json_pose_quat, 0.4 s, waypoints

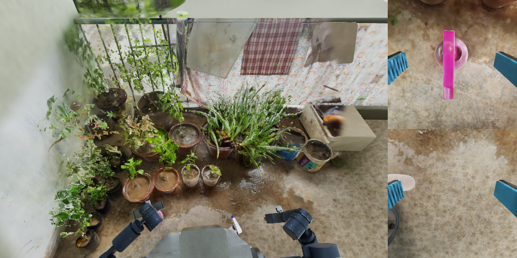R 278 -427 312, 28 3 -96, 1 -100 -3, 92. L 417 264 207, 31 7 -95, 28 -96 2, 91. Camera -45 22 1458, 66 -4 -75, -8 -100 -2
{"right": {"position": [0.278, -0.427, 0.312], "rotation": [0.014, -0.990, -0.002, -0.140], "gripper": 0.092}, "left": {"position": [0.417, 0.264, 0.207], "rotation": [0.014, -0.977, -0.143, -0.160], "gripper": 0.091}}

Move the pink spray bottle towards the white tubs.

{"right": {"position": [0.278, -0.430, 0.311], "rotation": [0.014, -0.990, -0.001, -0.139], "gripper": 0.091}, "left": {"position": [0.410, 0.263, 0.198], "rotation": [0.017, -0.978, -0.141, -0.155]}}
